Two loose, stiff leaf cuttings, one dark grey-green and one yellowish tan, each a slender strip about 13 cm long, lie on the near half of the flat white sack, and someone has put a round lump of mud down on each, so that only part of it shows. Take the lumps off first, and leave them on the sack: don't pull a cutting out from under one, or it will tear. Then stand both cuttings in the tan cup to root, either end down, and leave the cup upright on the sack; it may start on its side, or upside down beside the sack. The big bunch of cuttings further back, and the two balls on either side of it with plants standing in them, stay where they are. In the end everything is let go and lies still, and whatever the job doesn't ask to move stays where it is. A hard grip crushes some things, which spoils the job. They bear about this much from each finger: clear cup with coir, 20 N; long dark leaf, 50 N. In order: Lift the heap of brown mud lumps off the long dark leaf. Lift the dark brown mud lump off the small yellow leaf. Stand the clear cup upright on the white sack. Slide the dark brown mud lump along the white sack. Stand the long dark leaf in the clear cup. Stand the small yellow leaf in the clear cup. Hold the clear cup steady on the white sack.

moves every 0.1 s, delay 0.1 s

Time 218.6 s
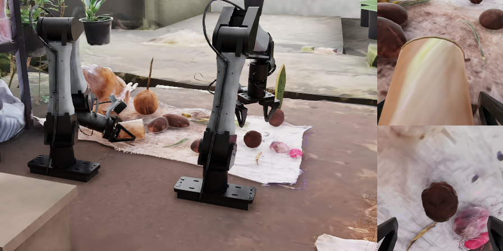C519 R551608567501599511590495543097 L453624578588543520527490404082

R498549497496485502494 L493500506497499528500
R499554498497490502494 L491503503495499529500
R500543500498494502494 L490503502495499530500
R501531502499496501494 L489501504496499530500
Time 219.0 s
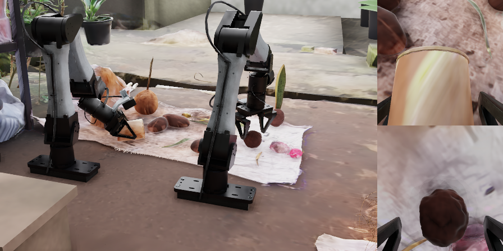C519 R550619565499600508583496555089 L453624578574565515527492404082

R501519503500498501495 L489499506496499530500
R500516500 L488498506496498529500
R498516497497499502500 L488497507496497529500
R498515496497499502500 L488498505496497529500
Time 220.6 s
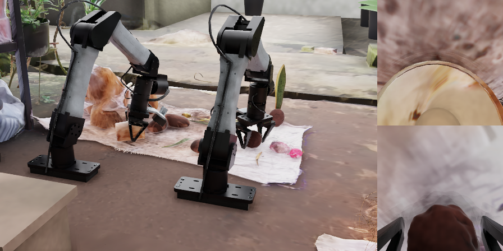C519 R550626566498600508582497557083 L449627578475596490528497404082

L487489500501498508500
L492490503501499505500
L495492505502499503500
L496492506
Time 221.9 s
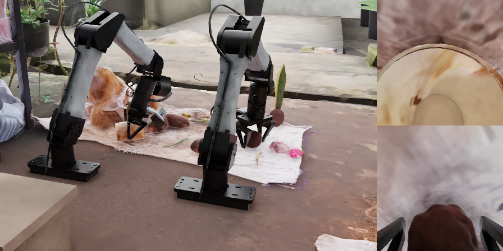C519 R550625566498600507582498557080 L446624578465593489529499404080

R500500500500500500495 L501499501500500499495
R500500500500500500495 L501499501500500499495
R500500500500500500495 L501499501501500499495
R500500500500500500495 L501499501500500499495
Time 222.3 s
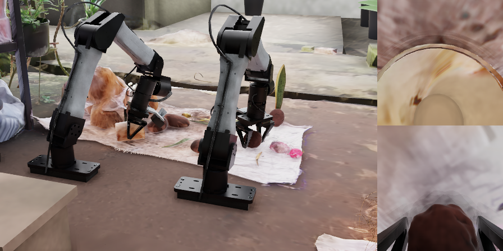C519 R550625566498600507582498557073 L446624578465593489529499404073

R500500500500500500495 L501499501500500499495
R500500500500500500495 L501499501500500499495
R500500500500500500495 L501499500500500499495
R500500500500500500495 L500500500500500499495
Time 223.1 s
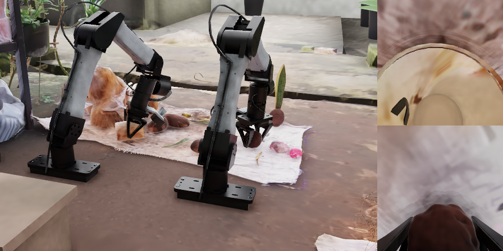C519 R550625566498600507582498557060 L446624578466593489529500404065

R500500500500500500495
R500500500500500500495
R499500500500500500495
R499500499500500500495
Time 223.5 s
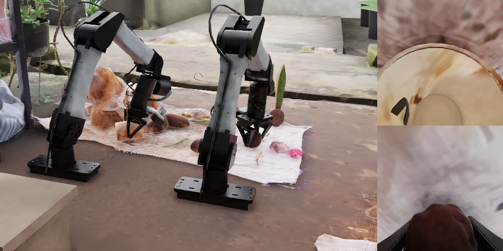C519 R551625566498600508582497557053 L446624578466593489529500404065

R499500499500500500495
R499501499500500500495
R499501498500500500495
R499501498499500500495
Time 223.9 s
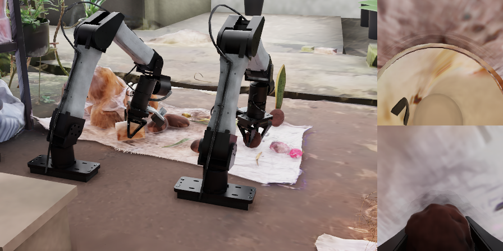C519 R551625566498600508582497557047 L446624578466593490529500404065

R499501498499500500495
R499501498499500500495
R499500498
R499501498499500500508
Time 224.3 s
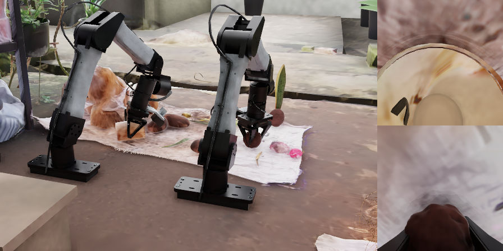C519 R551625566498600508582497557045 L446624578466594490529500404065

R499501498
R500500498
R500501498
R500501498
R500501498
R500500498
R500500498
R500500498
R500500498
R499500498
hold
R500500498
R500501498
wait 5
R500492499 L500494500501499496500
R500485499 L501487500502499492500
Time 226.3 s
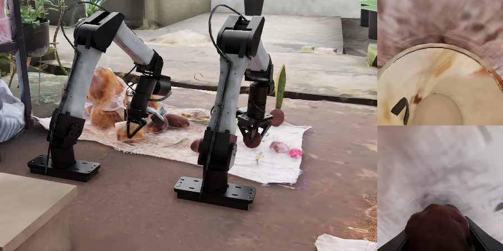C519 R551625566498600508582497557045 L446624578466593490529500404065

R495479502 L502486501505500485500
R491474506 L504488503506500478500
R487475515503501499500 L505492503507500475500
R486476528507500497500 L509495506507501473500
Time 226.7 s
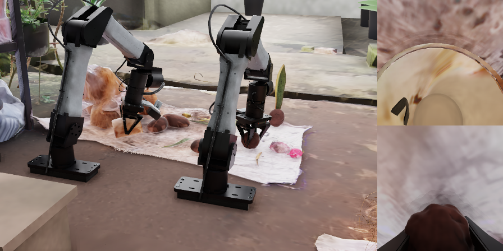C519 R548624562495600500582504557045 L444620577478597493530500405065

R485481534509501497500 L513496508508502471500
R486484535510501497500 L515496509508502470500
R491493532509502497500 L516494510508503470500
R495502528509502497500 L518493510509503469500
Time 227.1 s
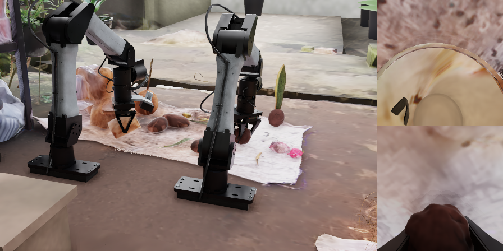C519 R541622566496600500581503558045 L444619576503600499532498405065

R500505526509502498500 L518491510510503469500
R504505525509501498500 L518490510510503469500
R505503523509501498500 L518488511511503468500
R504502521509500498500 L519487512511504468500
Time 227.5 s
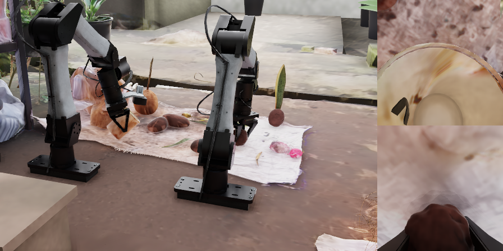C519 R540625568496600500582503557045 L444618576528596505532495405065

R504501521509500498500 L518486512511504468500
R504502521508500498500 L519484512512504468500
R504501520508500498500 L518482512513504467500
R504501521508500498500 L517481511513504467500
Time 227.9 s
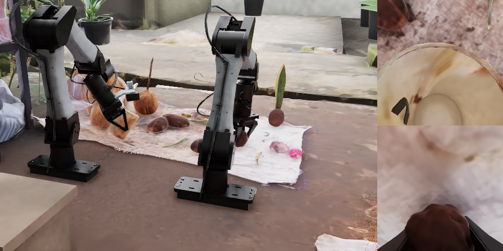C519 R540625568496600501582503557045 L446617576552585511533493406065

R504500521508500498500 L516479512514504467500
R504500521508500498500 L516477512515505467500
R504500521508500498500 L516478511515505467500
R504500520508500498500 L516479511515504467500
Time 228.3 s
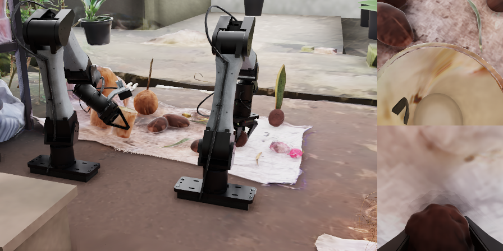C519 R540625568496600501582503557045 L448615577573566518532491406065

R504500520508500498500 L514490510513504473500
R504500519507500498500 L512497510510504480500
R504500518507500498500 L509499511509504485500
R504499518507500498500 L507496511509503489500
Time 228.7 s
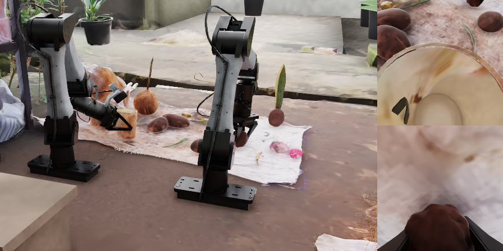C519 R540626568496600500582503557045 L451616577585549521529491405065

R504499518507500498500 L505497509507502491500
R504499518507500498500 L504498507505502493500
R504499518507500498500 L503499506504501494500
R504499518507500498500 L503500505503501495500
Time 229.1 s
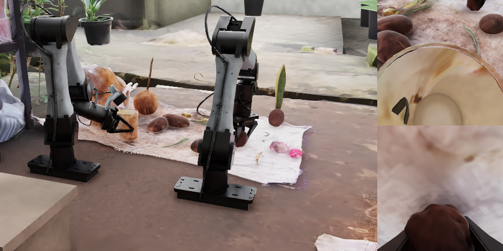C519 R540626568497600500582503557045 L452617579587544522528494404065

R504500518507500498500 L503501504503501495500
R504499518507500498500 L503501505502502495500
R504499518507500499500 L503502504502502495500
R504499518507500499500 L503499503502502495500
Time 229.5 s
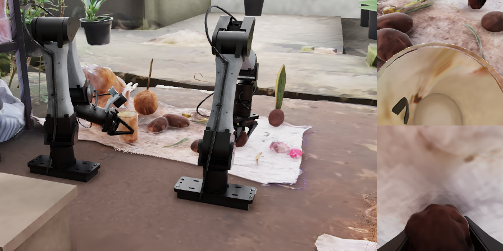C519 R540626568497600500582502557045 L452619579587543523528495404065

R504499518507500499500 L502499503501501496500
R504499518507500499500 L502499502501501497500
R504499518507500499500 L502499502501501497500
R504499518507500499500 L502499502501501497500
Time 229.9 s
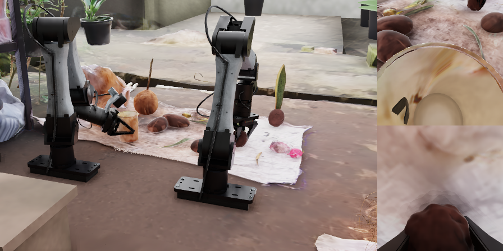C519 R540626568497600500582503557045 L452619579588542523528495404065

R504499518507500499500 L501499502501501497500
R504499518508500498500 L501499502500501497500
R504499518508500498500
R504499518508500499500
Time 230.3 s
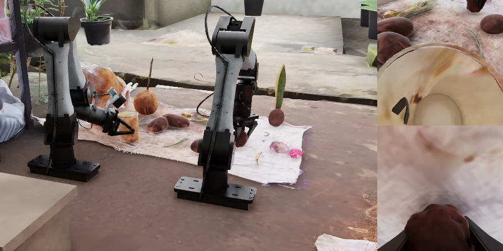C519 R540626568497600500582503556045 L453619579589540523527495404065

R504499518507500499500
R504499517507500499500
R504499518508500498500
R502500509503500499533 L500500501500500500524
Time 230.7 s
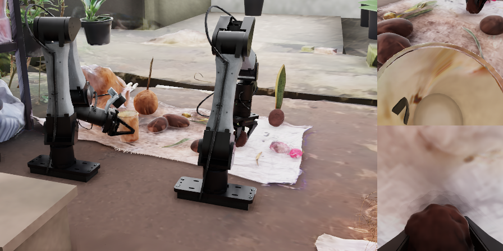C519 R540626568497600500582503556045 L453619579589539522526495404065

R501501500499500499533 L500500501500500500524
R500485496498500500518 L492494499500500500514
R501469492 L484489497
R503457488498506500500 L478481494
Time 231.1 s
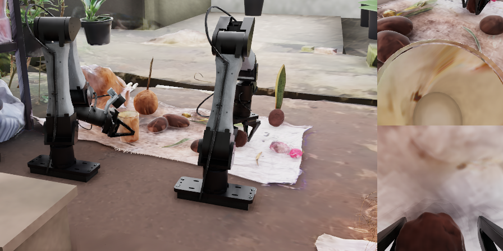C519 R540626570498600502582501557077 L451619580589540522527493404088

R506450484498512499500 L479476490502502500500
R508452478499519499500 L484471485502503499500
R510457476499524498500 L486470482501504499500
R513467472499527499500 L494465482499503500500
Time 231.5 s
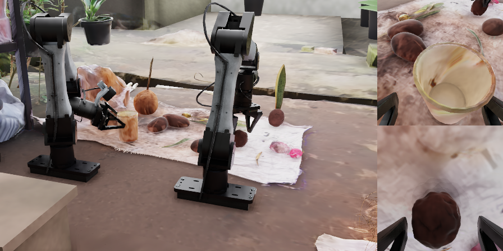C519 R541616568498600502588500548077 L443612581588540526530496405088

R513474470498528499500 L501461483498503502500
R512480467497528499495 L513457484495501506500
R512483467497528499495 L519457487493499511500
R512485467498528498494 L525466490488496517500
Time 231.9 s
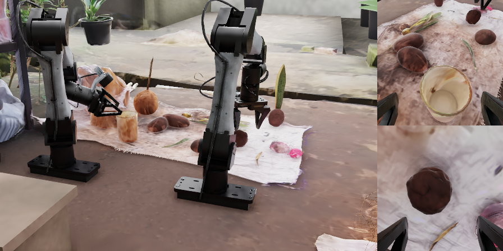C519 R546611563500600502597499523074 L444599578587542524528498404088

R513486468499529498494 L523475495485492521500
R513488468499529498494 L523486498483488524500
R514490470500528497494 L521491501484485526500
R514494471500528497494 L521495502485484527500
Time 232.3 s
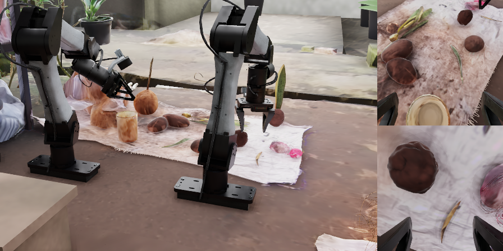C519 R550610555501600500600499495066 L456589575579559517526493404088

R514497473501528497494 L520496505487483527500
R512505479501522497494 L521502507488483528495
R510511485502515497494 L521505507489483528495
R507507491502508497494 L521506506490484528494
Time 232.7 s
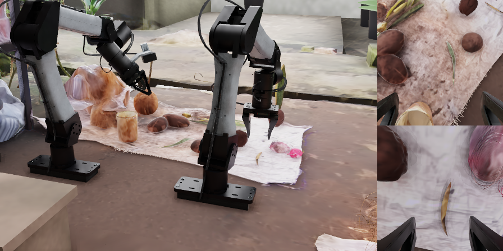C519 R554613547502600498596498471057 L467586574561579512534488407085

R506499496503504497494 L520506507492485528494
R506493499503503497494 L519508506492486528494
R504492498502502498494 L519510504492486528494
R503492496501502498494 L517514502492487528494
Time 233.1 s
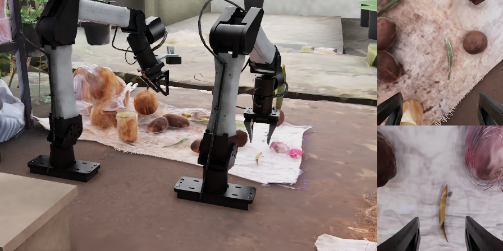C519 R555616547502600499594497467049 L479588575538592507544488411077

R503492495501501498494 L516517501493488528494
R502492495501501498494 L513521500493489528494
R501494496500501499494 L511524499493490528494
R499498497499500500495 L510530499493491528494
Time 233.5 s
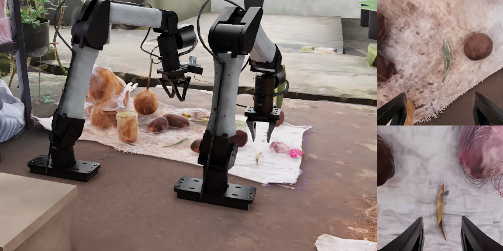C519 R556614547504600500594496465040 L489593575515599500554491416069

R498501497 L509534498493491527494
R499501497 L508542497495494521494
R499501498 L507546495498496515494
L499540495500497510494
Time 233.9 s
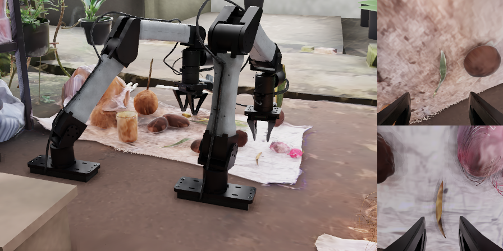C519 R556614546505600500594496465037 L498606575496600491560495420061

L498534499502498506494
L496523502503499504494
L497514505504500503494
L497508505504501503494
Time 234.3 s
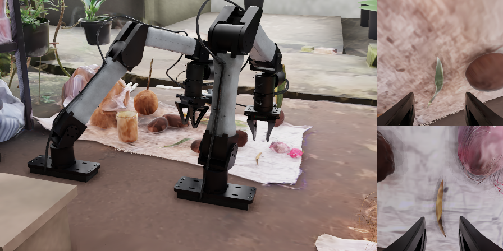C519 R556614546504600499594496465037 L498615573493599489562496422053

L495506503503501504494
L493506502503501505494
L493506502503501505494
L494505501502501504494
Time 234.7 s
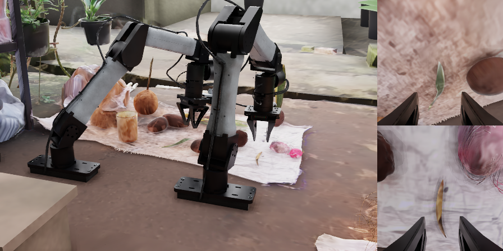C519 R556614546504600499594496465037 L498615574493599491562497422045

L496504501501500503494
L497503501501500502494
L498502500
hold
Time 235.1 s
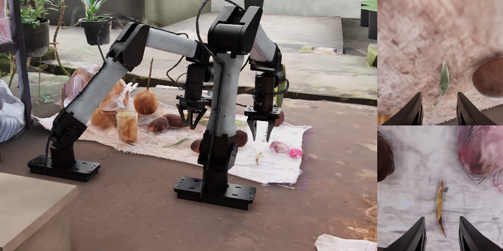C519 R556614546504600499594496465037 L497616574489599492562500421037

hold
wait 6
R501510503501501500500 L498507493499504499500
R501518505501502500500 L496514488499508499500
R501521506501503500500 L496513487500509499500
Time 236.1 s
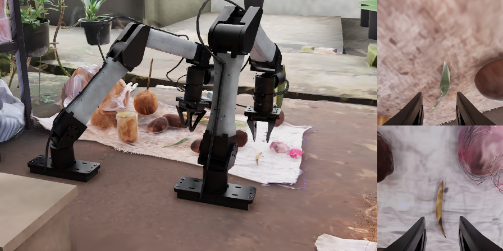C519 R556615546504600499594496465037 L495620573487599491561501421036

R501520505 L503504495502508496500
R501516506502502499500 L509497503504505493500
R501513506502501499500 L508495506504503493500
R501512505 L505495505504502494500
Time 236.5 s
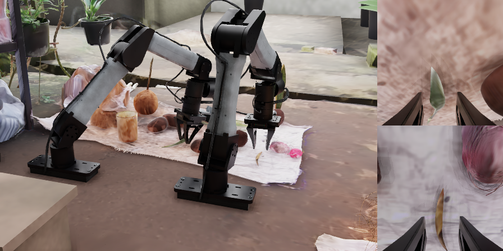C519 R556621546503600498593496464037 L494627569484598490556501417036

R500511504 L505494504503502495500
R500509503 L505493504503502495500
R500509503 L504495504503502495500
R500510503 L504498504503502495500
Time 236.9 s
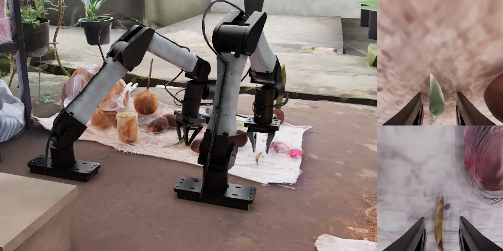C519 R556624546504600498593496464037 L494629569485598490556500417036

R499509502 L504498504502502496500
R499507502 L504499504502502497500
R499504502 L504499504502502497500
R499502503 L504499504502502497500
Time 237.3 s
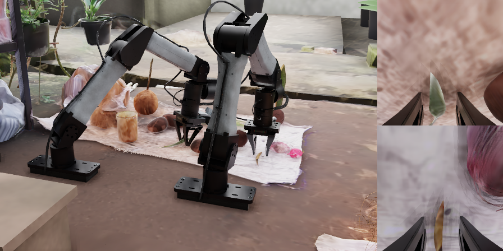C519 R556626547504600498593496464037 L494629569486599491556500417036

R499502502501501499495 L504499504502502497495
R499502501501501500495 L504499504502502497495
R499502501501501500492 L504499504501502497492
R500501501501501500492 L504499503501502497492
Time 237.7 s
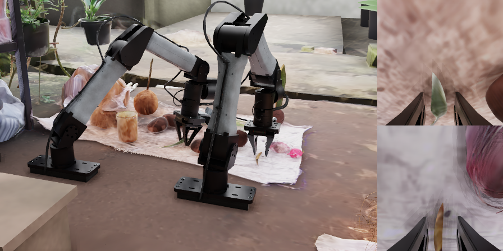C519 R556626547504600499593496463031 L494629569486599492556501417031

R499500501501500500492 L504499503501502497492
R499500501500500500492 L503499503501502498492
R499500500500500500492 L502498503501501498492
R500499500500500500492 L502498502501501498492
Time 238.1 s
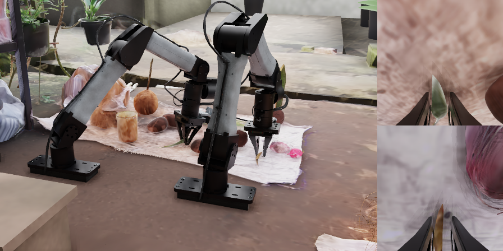C519 R557626547504600499593496462020 L494629570487599493555501417020

R500499500500500500492 L501499501500500499492
R500499500500500500494 L501499501500500499493
R500499500500500500495 L501498501500500499495
L501499500500500499495
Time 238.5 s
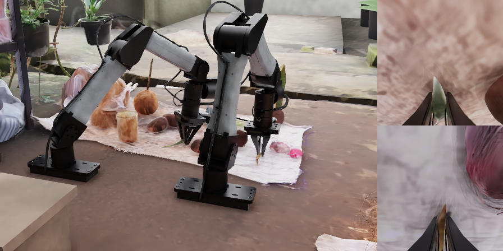C519 R556626547504600499593496462010 L494629570488599493555501416015

L501499500500500499495
L501499500500500500506
hold
hold
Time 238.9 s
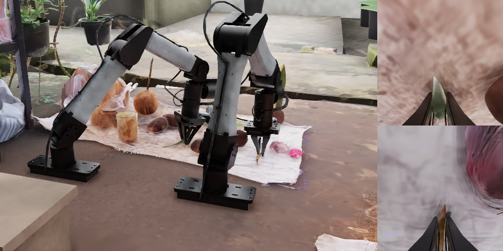C519 R556626547504600499593496462010 L495629570488599493555501416015

hold
hold
hold
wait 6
L498500499
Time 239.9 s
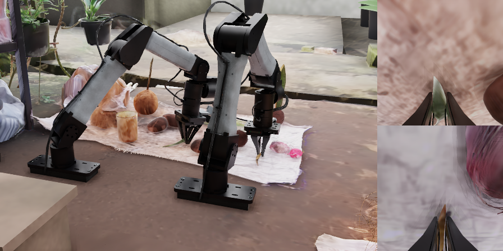C519 R556626547504600499593496462010 L495628570489599494555501416015

L498501499
R498486502 L497486499
R495472502 L495472499
R481458508504499499500 L486453499
R466450512508498499500 L475439499
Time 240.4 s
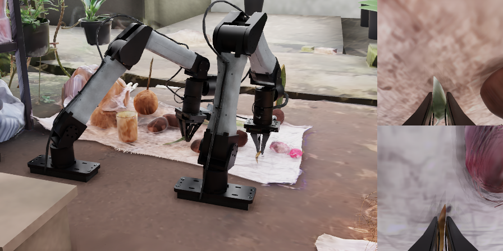C519 R556623547504600499592496462010 L495625570488599494554501416015

R450455514513496499500 L461430499
R443464515517496499500 L453427502
R439474516520496500500 L449437501504500494500
R439479517522496501500 L446450499506501491500
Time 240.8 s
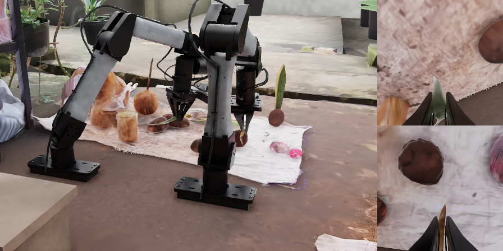C519 R541608552508599513595497469010 L487606572491599495555500417015

R442479523525497500500 L449464497508502487500
R443477527527498500500 L460470502512502481500
R444475530528498500500 L468476505514503478500
R446474531529499499500 L472478507515503476500
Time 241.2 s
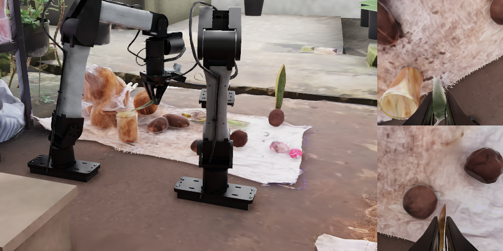C519 R519601555505594534598503479010 L469594571503600502556500417015

R448473532529500499500 L475479509516503475500
R449471533530501498500 L475479509516504474500
R449468534531501499500 L475479509516505474500
R449466535532501499500 L475479509517505474500
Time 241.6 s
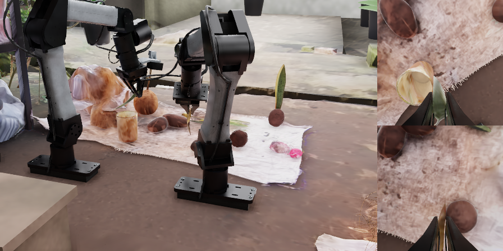C519 R498594560502583555599505489010 L456588572524596514558498419015

R449465535532501500500 L475482508517506474500
R449466535532501500500 L476484506517507474500
R447466535532501500500 L475487506518508474500
R446462535533500501500 L476488505519509474500
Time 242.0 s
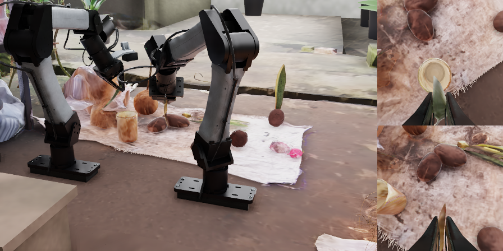C519 R480587566499567574600504498010 L443584574544585528560495420015

R444457535534500502500 L476491504520510474500
R442451535535499502500 L476493504521511474500
R441449535532500503500 L480494503519511480500
R443451532528500504500 L484495501516512484500
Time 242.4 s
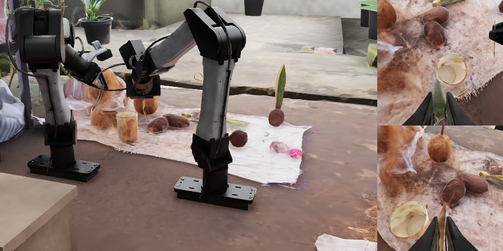C519 R461583572495548587600501505010 L429584577561569540561492421015

R457464526521502505500 L497495498512511490500
R470478520516503504500 L505495496509509493500
R485486513511503504500 L509492497507507495500
R492487509508503503500 L508494498505504495500
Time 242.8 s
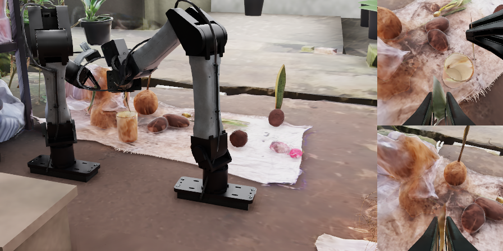C519 R447578578493535594600500507010 L425584578568561541555494417015

R496484507507503504500 L507495498504503496500
R496484506507502504500 L506495498503502496500
R496485505507502504500 L504497498502501497500
R496487505506502504500 L503498498
